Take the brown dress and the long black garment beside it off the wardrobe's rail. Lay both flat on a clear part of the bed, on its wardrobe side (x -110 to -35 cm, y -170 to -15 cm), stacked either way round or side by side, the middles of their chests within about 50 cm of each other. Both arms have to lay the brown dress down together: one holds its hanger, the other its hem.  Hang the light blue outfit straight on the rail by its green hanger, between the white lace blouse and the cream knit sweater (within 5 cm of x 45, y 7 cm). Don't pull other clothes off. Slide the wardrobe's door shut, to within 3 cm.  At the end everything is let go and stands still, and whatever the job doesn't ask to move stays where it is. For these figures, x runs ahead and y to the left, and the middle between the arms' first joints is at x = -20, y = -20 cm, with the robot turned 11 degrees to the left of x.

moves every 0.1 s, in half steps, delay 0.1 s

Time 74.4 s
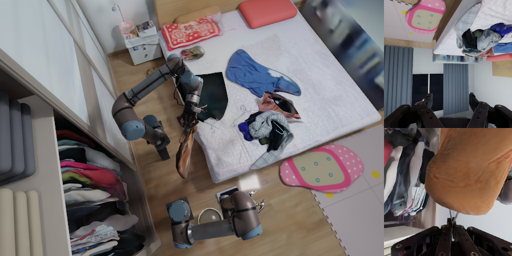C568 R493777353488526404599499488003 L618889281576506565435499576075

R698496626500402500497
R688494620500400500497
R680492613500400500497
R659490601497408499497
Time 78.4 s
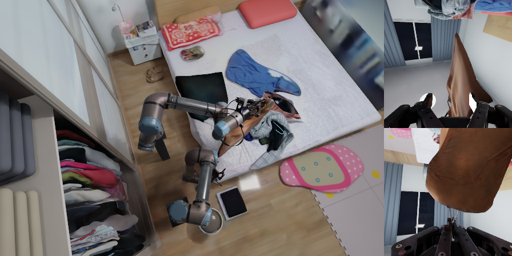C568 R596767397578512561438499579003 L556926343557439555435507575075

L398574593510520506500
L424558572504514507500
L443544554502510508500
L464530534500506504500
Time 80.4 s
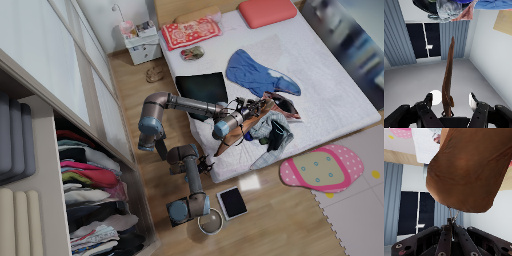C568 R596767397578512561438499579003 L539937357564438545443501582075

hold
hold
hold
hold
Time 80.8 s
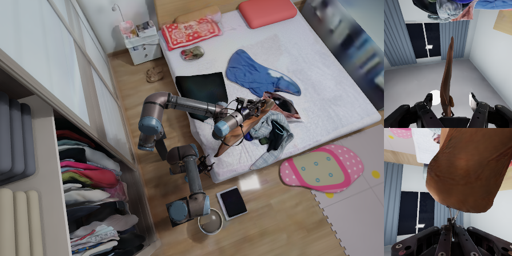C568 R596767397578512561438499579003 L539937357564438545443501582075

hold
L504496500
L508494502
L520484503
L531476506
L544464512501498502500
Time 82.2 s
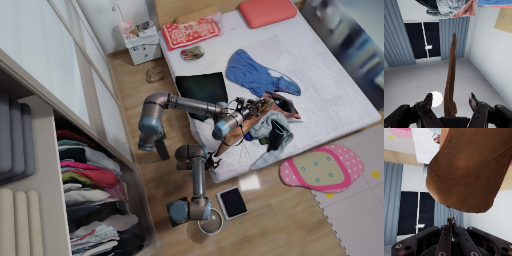C568 R596767397578512561438499579003 L553926363564438545443500582075

L511490508
L505494504
L502496503
hold
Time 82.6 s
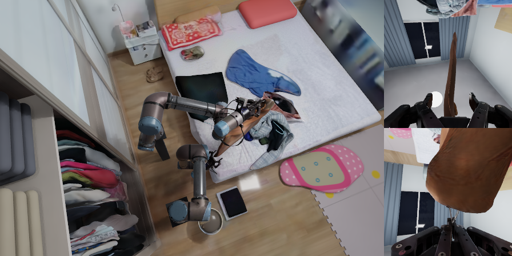C568 R596767397578512561438499579003 L554925364564438545443500582075

hold
L501498502500500500460
L500498500500500500460
L500500500500500500460
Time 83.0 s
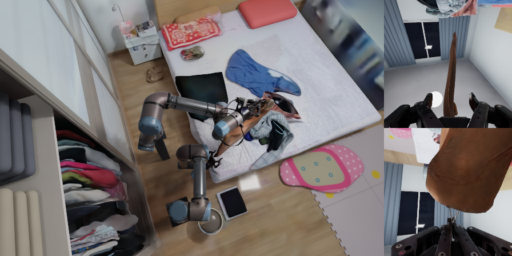C568 R596767397578512561438499579003 L554925364564438545443500582075

hold
L500500500500500500460
L500500500500500500460
L500500500500500500466
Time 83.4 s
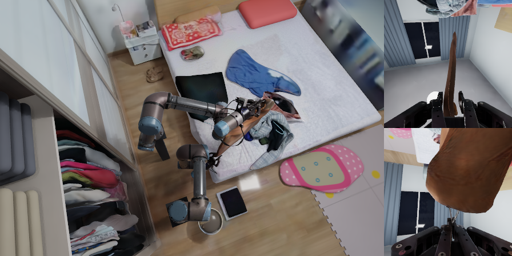C568 R596767397578512561438499579003 L554925364564438545443500582034

L500500500500500500465
L500500500500500500473
L500500500500500500482
L500500500500500500485
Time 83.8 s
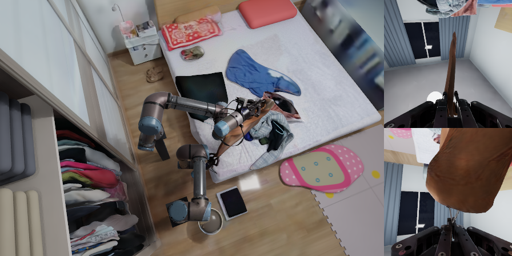C568 R596767397578512561438499579003 L554925364564438545443500582015

L500500500500500500486
L500500500500500500486
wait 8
R494504510 L497502504
R487506521499500498497 L497504506497502499490
R469514551495500496497 L492508518494502497490
R452520579492500493497 L487512530492502493490
R429534620485500490497 L480520546485502490490
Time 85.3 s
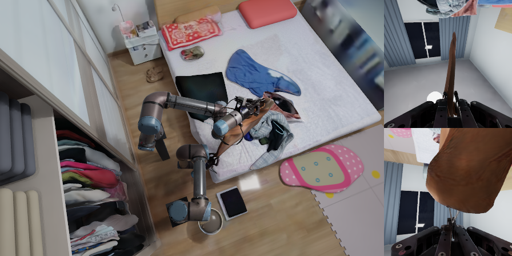C568 R594767401578512561438501579003 L554925365564438546443502582015

R409546654482500487497 L473524558482500487490
R387562689476500486497 L465530572478500485490
R370576714475500484497 L461534581474500482490
R358582730471500482497 L457538588471502482490
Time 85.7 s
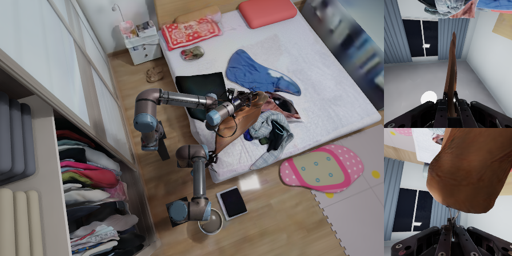C568 R583773421579513560439511578003 L550928373561439550444511582014

R353592737470500480497 L457540591470502480490
R352598740470500480497 L456542593470502480490
R350600741470500480497 L456542593468502479490
R351606738470500480497 L456542593468502479490
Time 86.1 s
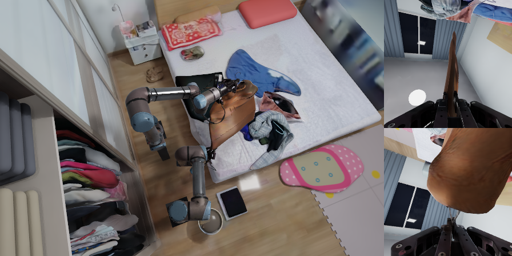C568 R566784451580514559440525576003 L545932384557440557446525580014

R353608737469500481497 L457542591468502479490
R357616733469500481497 L458542590469502481490
R360620729469500481497 L457542588469502481490
R363630727469500481497 L459542587469502481490
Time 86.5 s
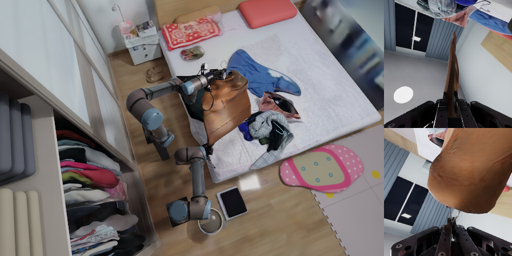C568 R551796476581515557442538572003 L541936393553443563449538577014

R366636723469500481497 L460544584469502481490
R370644719469500481497 L462544583468502479490
R373650715469500481497 L462544580468502479490
R379658709469500481497 L461544579468502479490
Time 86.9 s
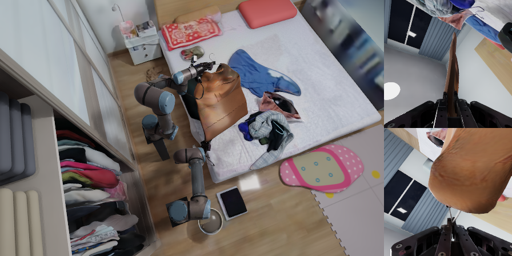C568 R534814507582516555446553566003 L536942405548449571454554571014

R381660706469500481497 L462542576469502481490
R386668698469500481497 L463544573469502481490
R390674694469500481497 L465542572469502481490
R397682685469500481497 L467544569469502481490
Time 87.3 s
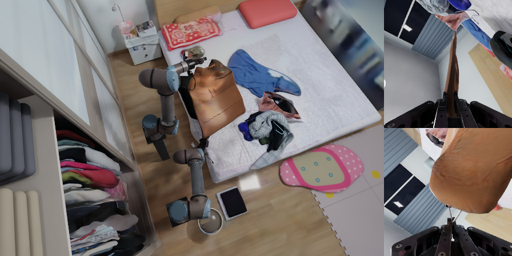C568 R522831529583516553450564559003 L532946413545454576459565564014

R401686681469500481497 L468544566469502481490
R408692672469500481497 L471544562469502481490
R413698665467500482497 L471544559468502479490
R419704655467502482497 L472544557468502479490
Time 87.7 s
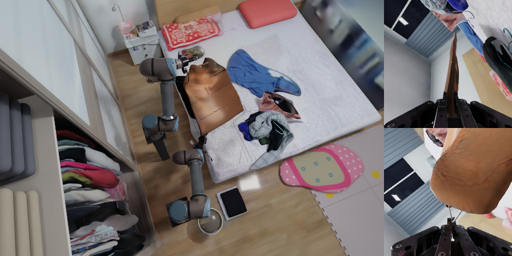C568 R509856554585516550457576549003 L528951422542461582466577554014

R422708648467502482497 L473544554468502479490
R429712640467502482497 L475544550469502481490
R434716633467502482497 L476544548469502481490
R442720622467500482497 L479544544469502481490
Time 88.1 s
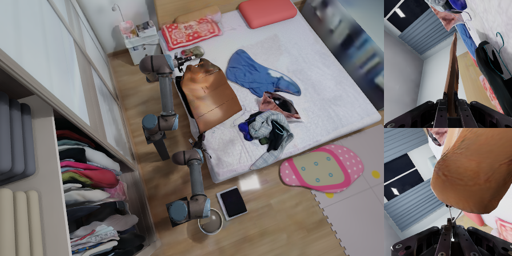C568 R501878570586517548462584539003 L525956428540468586472585545014

R446722613467500482497 L479544541467502482490
R452726602467500482497 L482544538467500482490
R457728595467502482497 L483544535467500482490
R464728584468502484497 L484542532469502481490
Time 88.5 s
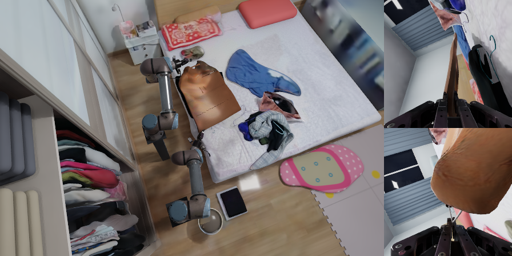C568 R494907586588516545470592526003 L522962434539478590480593532014

R470728574468502484497 L484540529469502481490
R477720561468502484497 L489538525470502483490
R481712552471502484497 L490536519472502483490
R486696540472502486497 L493532516473502485490
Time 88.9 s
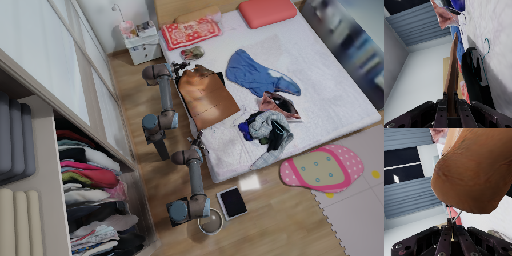C568 R491931594589516542476596515003 L521966437538486591487597521014

R490684531474500487497 L493530513476502486490
R494664522477500488497 L494528510477502488490
R497650515478500489497 L495524507480500488490
R499630510482500492497 L496522505483500489490
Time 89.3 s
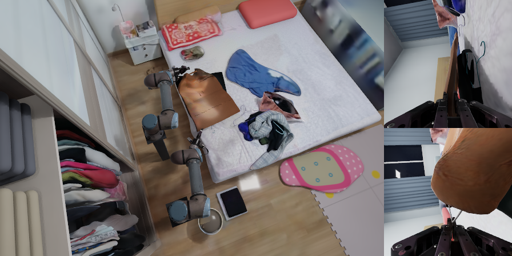C568 R489956599590515540482598504003 L520970439538494592493599510014

R501614506484502493497 L497518504485500490490
R502594503487502493497 L499516503487500493490
R501578502488502495497 L499512503490500494490
R503560498491500496497 L499510503493500495490
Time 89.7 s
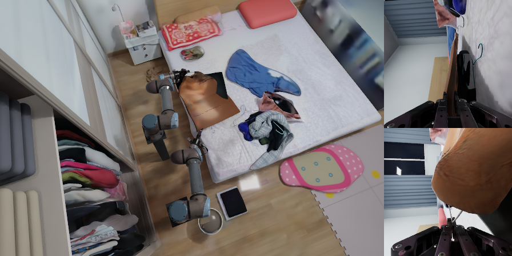C568 R489969600591515539485599498003 L520972439538498593497600503014

R503544498494500497497 L498506501494500497490
R503530498 L498504501
R503518498
R503510498
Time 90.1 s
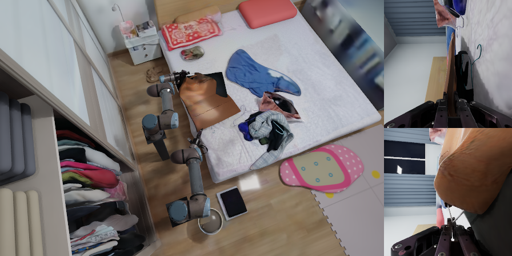C568 R489974600591515539486599496003 L520973439538500593498600501014

R503506496
R503504496
R503504496
R503504496
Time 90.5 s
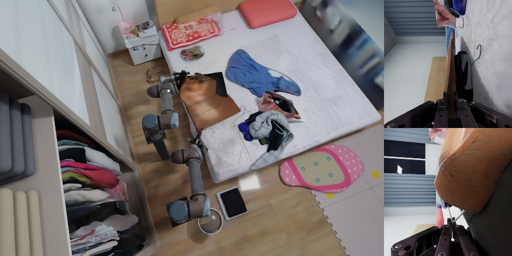C568 R489974600591515539486599495003 L520973439538500593498600501014

hold
hold
hold
hold
